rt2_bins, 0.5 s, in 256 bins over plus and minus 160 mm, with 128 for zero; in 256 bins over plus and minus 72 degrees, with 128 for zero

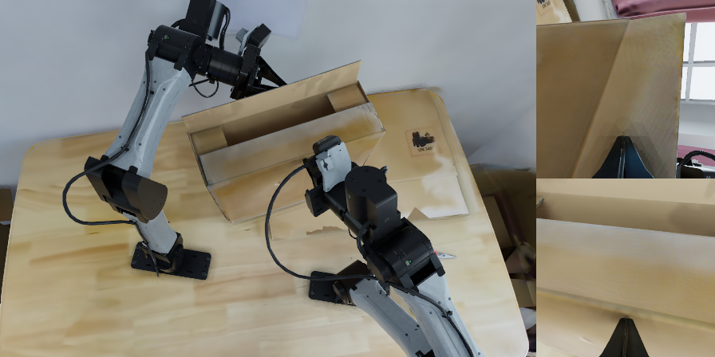R 181 -71 343, 68 60 -43, 66 -75 0, 0. L 317 2 384, -2 -95 -31, -9 -30 95, 0. Camera -99 -40 970, 36 6 -93, 16 -99 0

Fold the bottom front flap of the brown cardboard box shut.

0 128 128 128 128 128 128 255 106 116 106 151 128 142 255
